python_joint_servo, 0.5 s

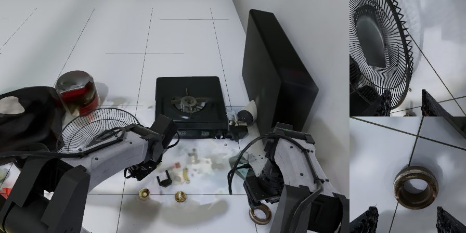R joints -12 77 51 -65 0 -31, 197 -221 78, -3 1 -100, 31 -95 -2, 57. L joints -25 82 51 -47 -36 20, 285 160 95, 40 46 -79, -52 -59 -61, 31. Camera -146 -12 745, 70 5 -72, 8 -100 0
right.servo_j([-0.203, 1.346, 0.896, -1.143, -0.003, -0.535])
right.gripper.move(0.057)
left.servo_j([-0.428, 1.430, 0.886, -0.815, -0.627, 0.351])
left.gripper.move(0.031)

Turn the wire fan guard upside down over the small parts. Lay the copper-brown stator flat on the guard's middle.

right.servo_j([-0.258, 1.332, 0.829, -1.068, 0.001, -0.616])
right.gripper.move(0.058)
left.servo_j([-0.440, 1.453, 0.849, -0.764, -0.653, 0.335])
left.gripper.move(0.032)
